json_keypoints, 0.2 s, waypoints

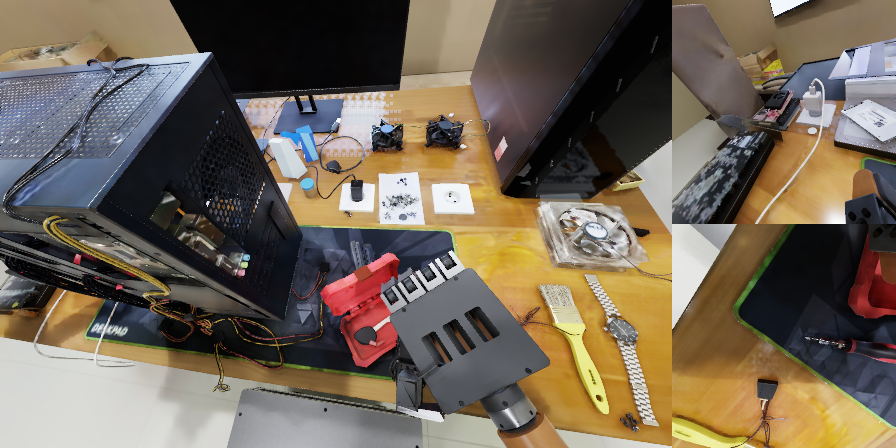R 385 -187 38, 20 -1 -98, -98 3 -20, 23, tips -97 -80 142, -91 -106 144, -61 -115 141, -37 -90 42, -19 -109 35. L 510 471 113, 53 48 -70, 82 -51 27, 97, tips -95 63 158, -137 165 150, -113 186 147, -37 90 43, -19 109 34. Camera 283 -124 499, 51 17 -84, 12 -98 -12
{"right": {"points": [360.6, -185.4, 156.0, 405.4, -187.4, 42.7, 363.7, -186.0, 34.2], "thumb": [-97.4, -80.3, 142.5], "index": [-90.8, -106.4, 143.8], "middle": [-61.0, -115.5, 141.2], "ring": [-37.3, -90.1, 41.8], "little": [-18.8, -108.7, 34.8]}, "left": {"points": [446.0, 414.1, 196.4, 557.7, 441.7, 128.7, 462.4, 501.2, 96.6], "thumb": [-95.2, 63.3, 157.5], "index": [-136.8, 165.0, 150.3], "middle": [-113.1, 186.0, 147.1], "ring": [-36.9, 90.4, 42.6], "little": [-18.8, 109.1, 34.0]}}

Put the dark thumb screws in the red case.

{"right": {"points": [360.6, -185.4, 155.8, 415.2, -187.7, 44.5, 353.8, -185.8, 31.9], "thumb": [-97.2, -76.0, 147.0], "index": [-99.6, -119.8, 151.7], "middle": [-75.2, -137.0, 149.4], "ring": [-37.4, -90.5, 42.1], "little": [-19.2, -109.1, 34.5]}, "left": {"points": [446.0, 414.1, 196.4, 557.3, 441.8, 128.6, 462.7, 501.0, 96.7], "thumb": [-94.5, 64.2, 156.8], "index": [-136.6, 164.7, 150.4], "middle": [-113.4, 186.4, 146.9], "ring": [-37.0, 90.6, 42.6], "little": [-18.9, 109.2, 34.0]}}
